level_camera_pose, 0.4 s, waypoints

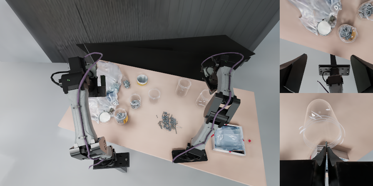R 432 787 493, 7 98 17, 95 -12 29, 2. L -240 628 384, -1 88 48, 100 0 3, 87. Camera 954, -2 85 53, 100 2 0
R608697373507598517595488529002 L440657346499588548600500503087

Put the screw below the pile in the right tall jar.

R608711373508598517595488528000
